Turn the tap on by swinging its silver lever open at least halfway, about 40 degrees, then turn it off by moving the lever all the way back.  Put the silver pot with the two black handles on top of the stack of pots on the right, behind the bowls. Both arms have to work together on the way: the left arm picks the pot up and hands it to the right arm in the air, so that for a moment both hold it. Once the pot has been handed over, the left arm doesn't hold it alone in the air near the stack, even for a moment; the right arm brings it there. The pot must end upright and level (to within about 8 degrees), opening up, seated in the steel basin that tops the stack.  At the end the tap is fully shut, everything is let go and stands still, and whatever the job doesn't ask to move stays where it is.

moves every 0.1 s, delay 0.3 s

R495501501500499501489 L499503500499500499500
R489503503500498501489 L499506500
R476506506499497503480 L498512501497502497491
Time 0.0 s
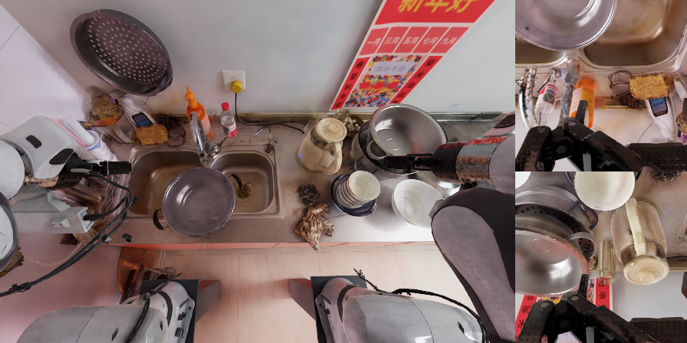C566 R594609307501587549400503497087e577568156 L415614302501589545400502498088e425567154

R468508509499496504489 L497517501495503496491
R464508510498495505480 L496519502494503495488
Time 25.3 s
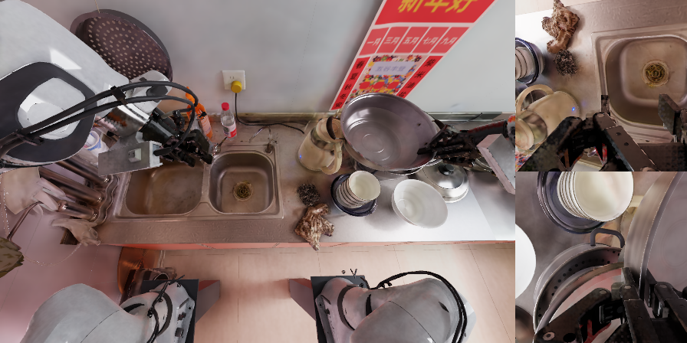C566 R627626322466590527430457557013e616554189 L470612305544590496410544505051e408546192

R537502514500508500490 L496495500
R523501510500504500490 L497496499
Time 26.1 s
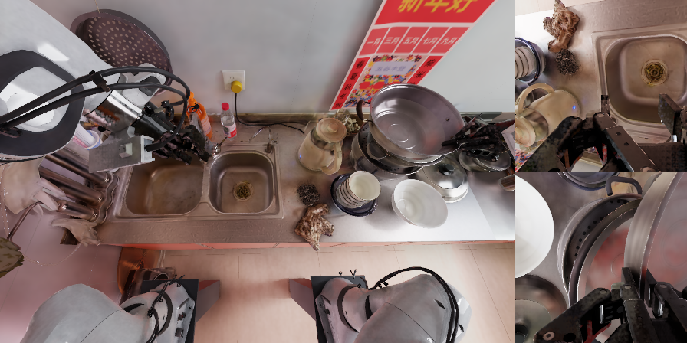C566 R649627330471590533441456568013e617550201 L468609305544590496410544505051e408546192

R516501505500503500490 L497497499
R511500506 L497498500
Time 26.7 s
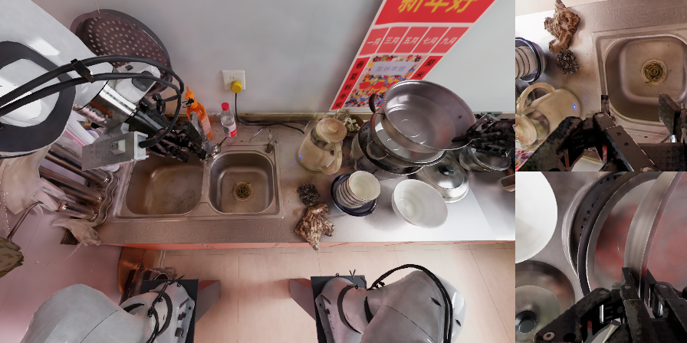C566 R658627333472590534445456571013e618549207 L467607305544590496410544505051e407546191

R508500503 L498498500
R506500503500501500490 L498499500
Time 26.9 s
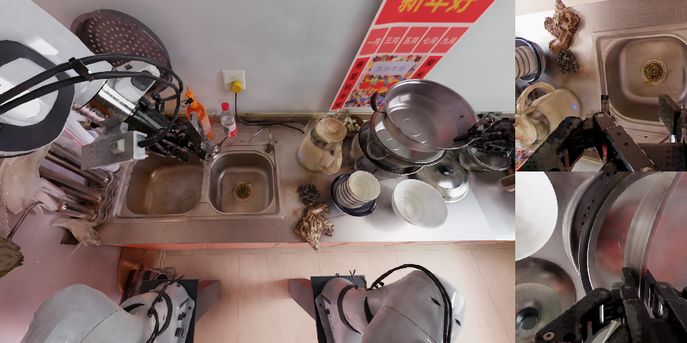C566 R659627334473590535446456572013e618549208 L467606305544590496410544505051e407546191

R504500501 L498500500
R502499500
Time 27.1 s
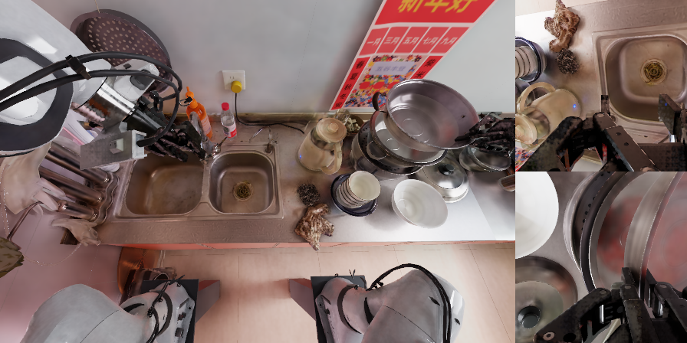C566 R660627334473590535447456572013e618549209 L467606305544590496410544505051e407546191

hold
hold
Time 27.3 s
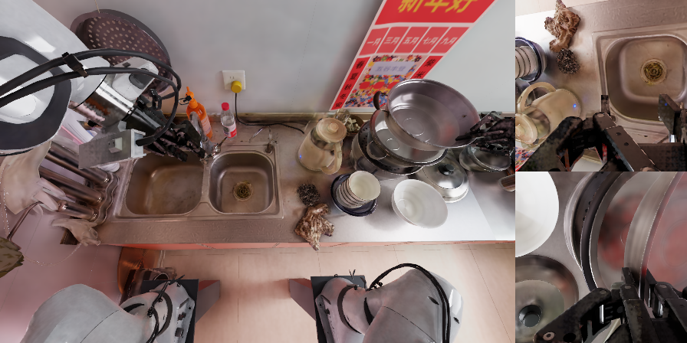C566 R661628335473590535447456573013e618549209 L467605305544590496410544505051e407546191

hold
hold
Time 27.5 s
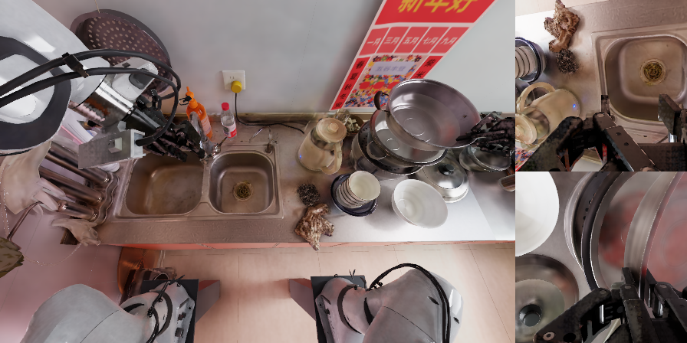C566 R662628334473590535447456573013e618549209 L467606305543590496410543505051e407546191

R500504500
R500509500
R500518500
R501521501
R500516501
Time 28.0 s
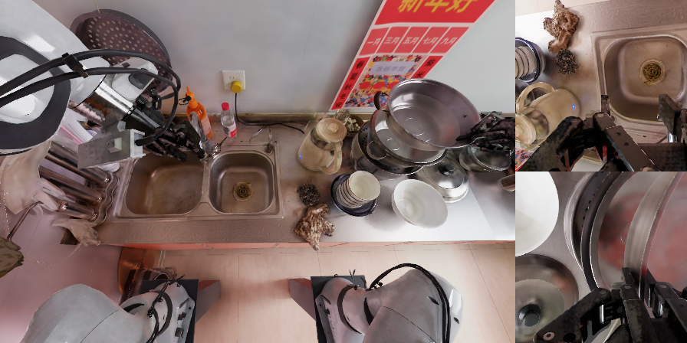C566 R661628334473590535447456573013e619549209 L467606305543590496410543505051e407546191

R501512501
R501510501
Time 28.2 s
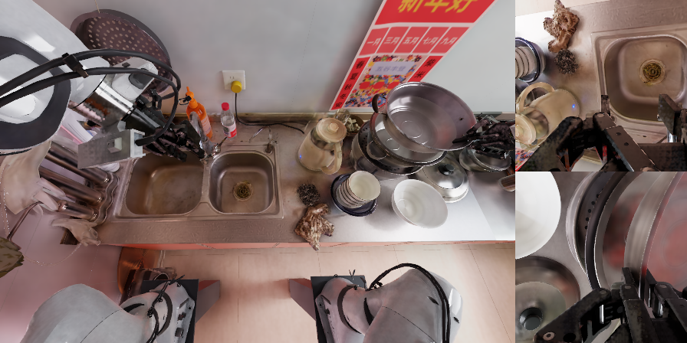C566 R661632334473590535447456573013e619550210 L467606305543590496410543505051e407546191

R501511500
R500509501
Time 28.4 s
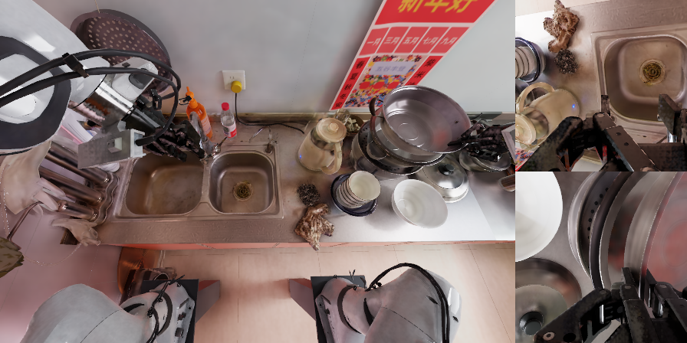C566 R661635334473590535447456573013e620550210 L467606305543590496410543505051e407546191

R501507500
R501508501
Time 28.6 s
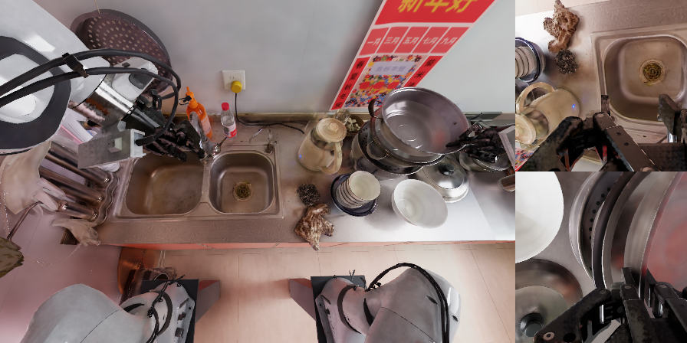C566 R661637334473590535447456573013e620550210 L467606305543590496410543505051e407546191

R501507500
R500507501
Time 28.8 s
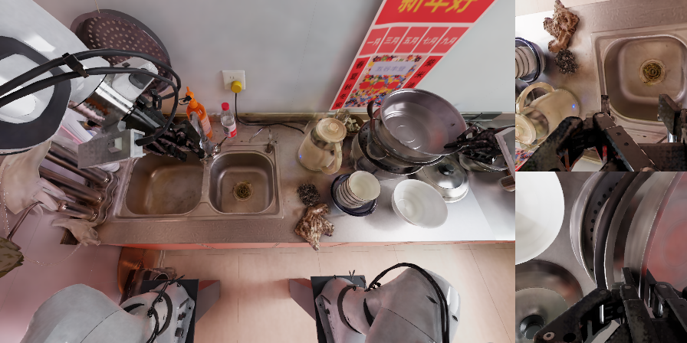C566 R661638334473590535447456573013e620550211 L467606305543590496410543505051e407546191

R501507500
R501505501
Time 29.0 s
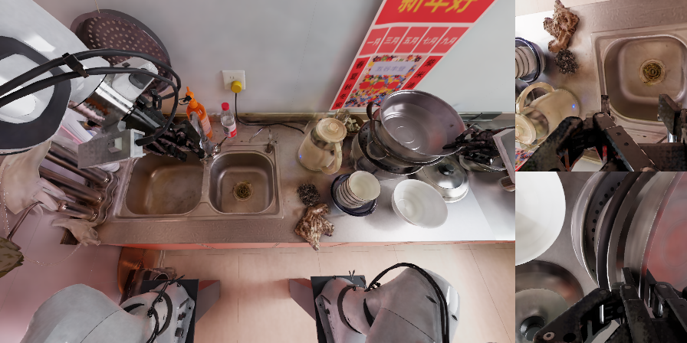C566 R661640334473590535447456573013e621550211 L467606305543590496410543505051e407546191

R501502500
hold
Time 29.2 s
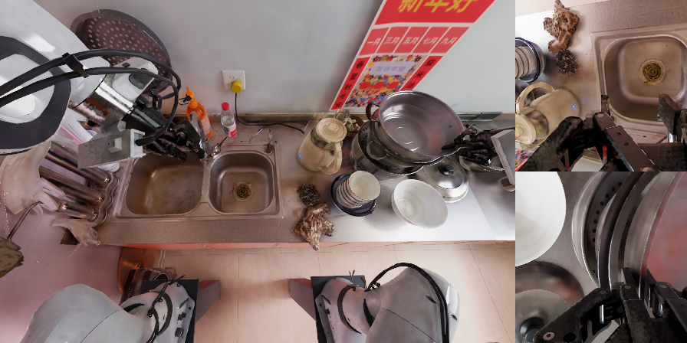C566 R661641334473590535447456573013e621551211 L467606305543590496410543505051e407546191

hold
R500501500499500499528
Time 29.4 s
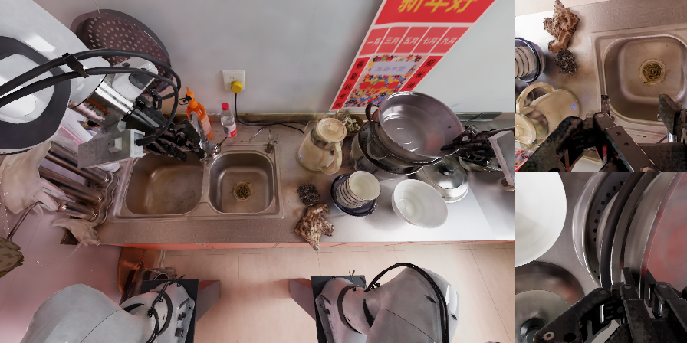C566 R661642334473590535448456573013e621551211 L467606305543590496410543505051e407546191

R500500500499500499528
R500500500500500500528
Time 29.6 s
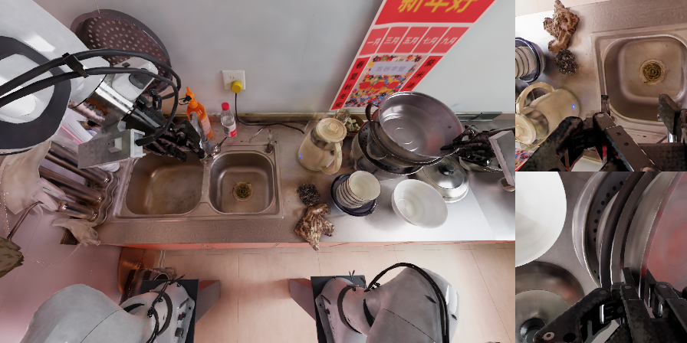C566 R661642334473590535447456573013e621551211 L467606305543590496410543505051e407546191

R500502498499500500519
R501502497499500500509
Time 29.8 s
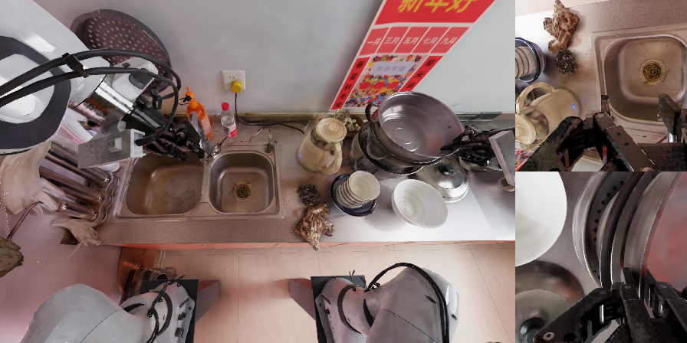C566 R662641335473590535447456573018e621551211 L467606305543590496410543505051e407546191

R501500498
R502494497
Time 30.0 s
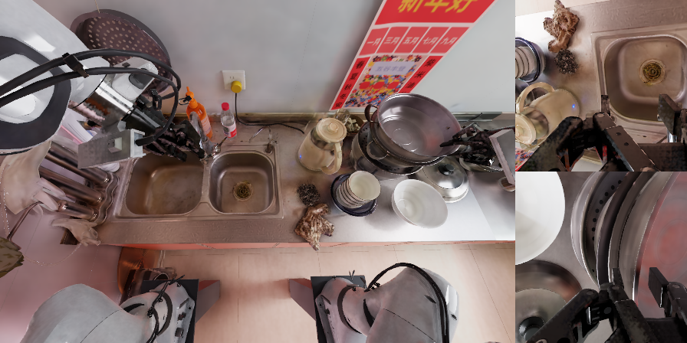C566 R661641335473590535447456573036e621551211 L467606305543590496410543505051e407546191

R504488495
R507476490
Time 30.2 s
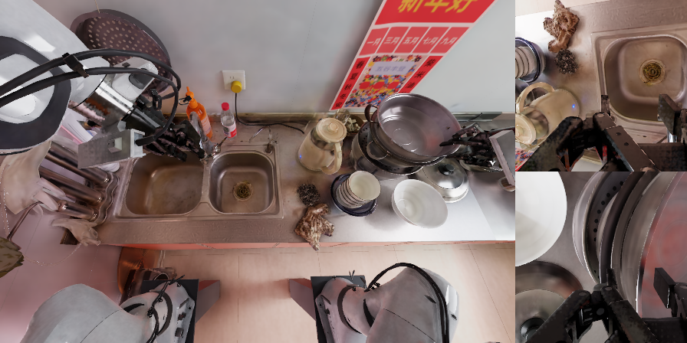C566 R662641334473590535447456573042e621551211 L467606305543590496410543505051e407546191

R508469487
R509458484
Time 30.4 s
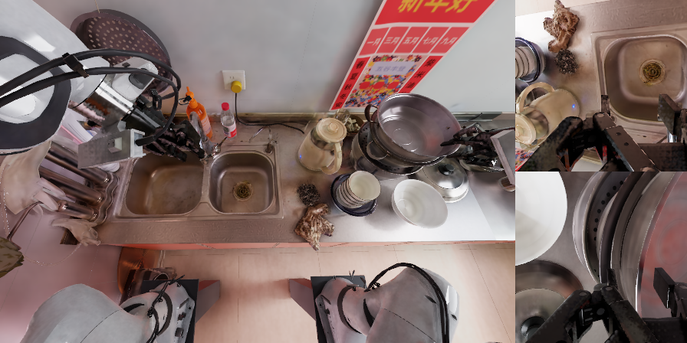C566 R662640334473590535447456573041e621551211 L467606305543590496410543505051e407546191

R509453484
R507461488
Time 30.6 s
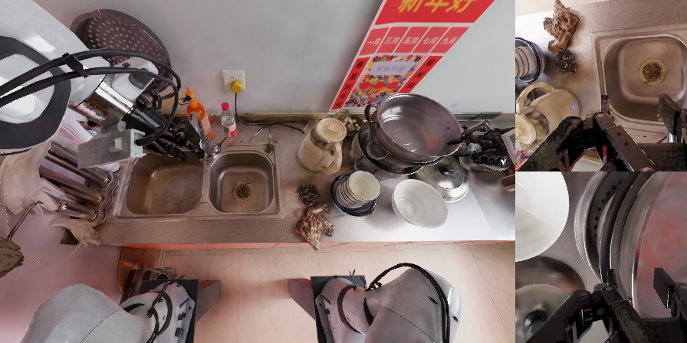C566 R664635332474590535447456573041e620550209 L467606305543590496410543505051e407546191

R504474491
R501491497
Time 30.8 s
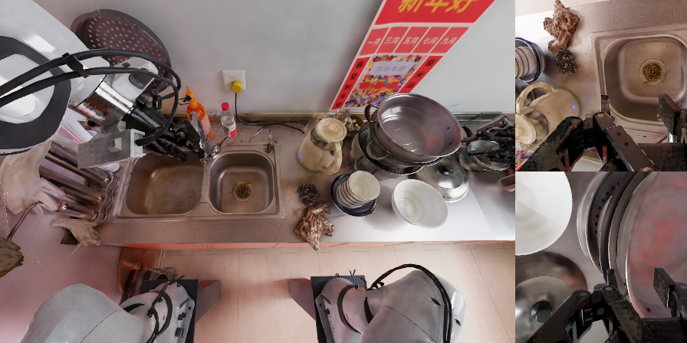C566 R666626329474590535447457573041e618550207 L467606305543590496410543505051e407546191

R500497499
hold
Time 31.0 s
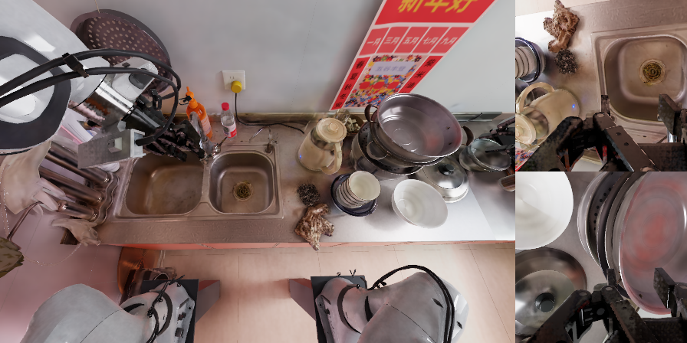C566 R668618327474590535447456573041e617549205 L467606305543590496410543505051e407546191

hold
hold
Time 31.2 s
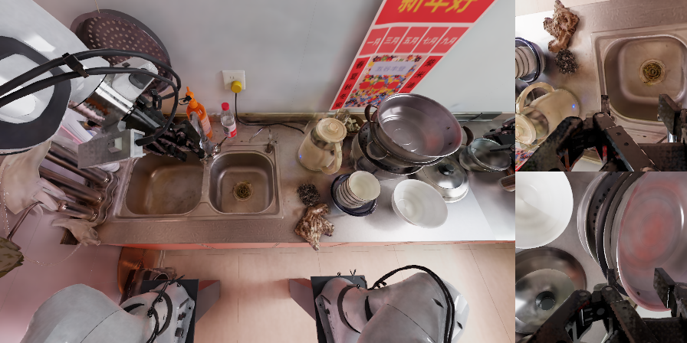C566 R668617326474590535447456573041e617549205 L467606305543590496410543505051e407546191

hold
hold
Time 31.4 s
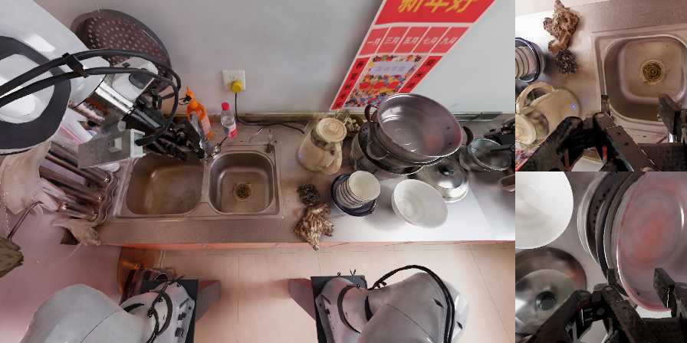C566 R668617326474590535447456573041e617549205 L467606305543590496410543505051e407546191

hold
hold
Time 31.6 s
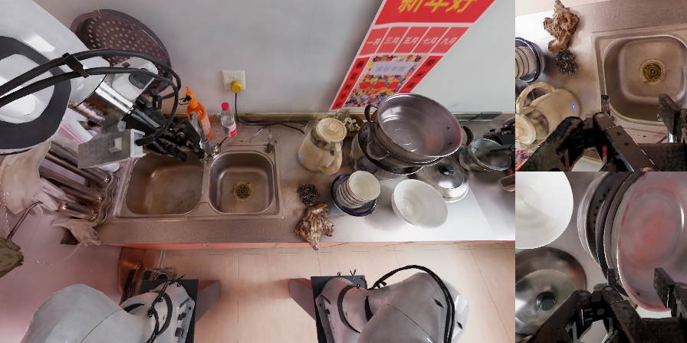C566 R668617326474590535447456573041e617549205 L467606305543590496410543505051e407546191

hold
hold
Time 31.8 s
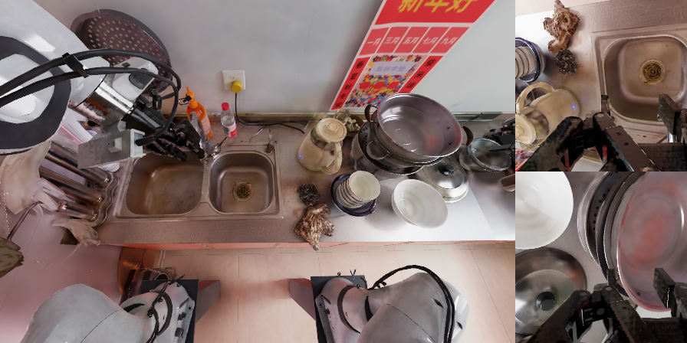C566 R668617326473590535447456573041e617549205 L467606305543590496410543505051e407546191

hold
hold
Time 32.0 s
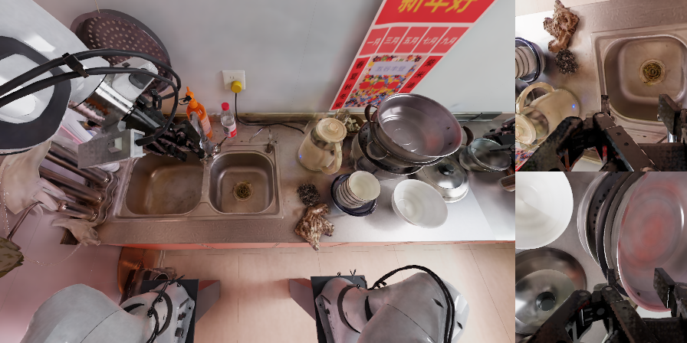C566 R668617326473590535447456573041e617549204 L467606305543590496410543505051e407546191

hold
hold
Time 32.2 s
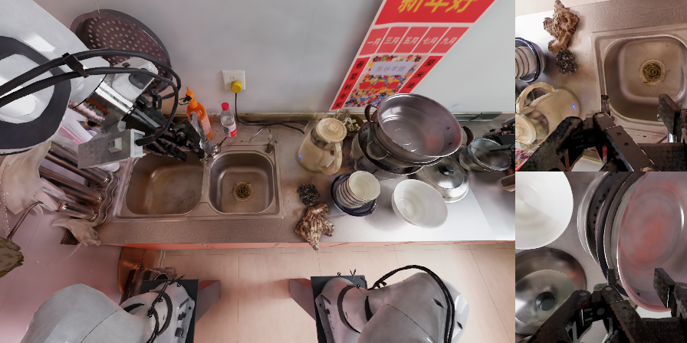C566 R668617326473590535447456573041e617549204 L467606305543590496410543505051e407546191

done
